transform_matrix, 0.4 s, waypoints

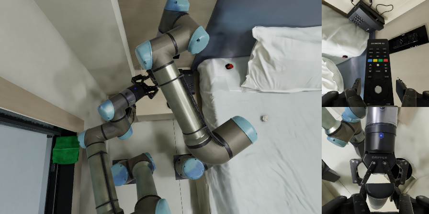R 450 -14 880, -28 30 -91, 71 70 1, 47. L 457 -19 791, 63 -66 -41, 73 69 0, 63. Camera 74 0 1568, 29 -6 -96, -8 -100 3
right matrix: -0.645 0.709 -0.284 0.450 0.642 0.705 0.302 -0.014 0.415 0.013 -0.910 0.880; gripper: 0.047
left matrix: -0.279 0.727 0.628 0.457 0.297 0.687 -0.663 -0.019 -0.913 0.001 -0.407 0.791; gripper: 0.063

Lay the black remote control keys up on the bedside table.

right matrix: -0.645 0.710 -0.284 0.449 0.642 0.705 0.302 -0.014 0.414 0.012 -0.910 0.880; gripper: 0.006
left matrix: -0.280 0.726 0.627 0.460 0.297 0.687 -0.663 -0.022 -0.913 0.000 -0.408 0.790
